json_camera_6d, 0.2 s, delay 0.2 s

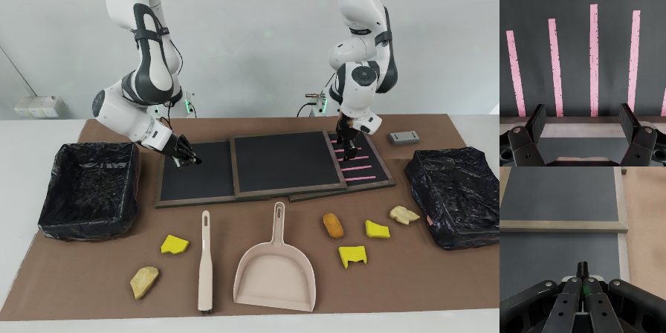R -173 -18 954, 61 41 68, 12 80 -59, 0. L 352 -56 1095, 8 59 80, 10 79 -60, 81. Camera 889, 0 -60 -80
{"right": {"position": [-0.173, -0.018, 0.954], "rotation": [0.781, -0.445, -0.437, 0.123, 0.797, -0.592], "gripper": 0.000}, "left": {"position": [0.352, -0.056, 1.095], "rotation": [0.991, -0.130, 0.000, 0.104, 0.795, -0.598], "gripper": 0.081}}

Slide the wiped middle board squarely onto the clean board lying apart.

{"right": {"position": [-0.172, -0.018, 0.954], "rotation": [0.781, -0.446, -0.437, 0.123, 0.797, -0.592], "gripper": 0.000}, "left": {"position": [0.352, -0.042, 1.109], "rotation": [0.992, -0.123, 0.005, 0.102, 0.795, -0.598], "gripper": 0.080}}
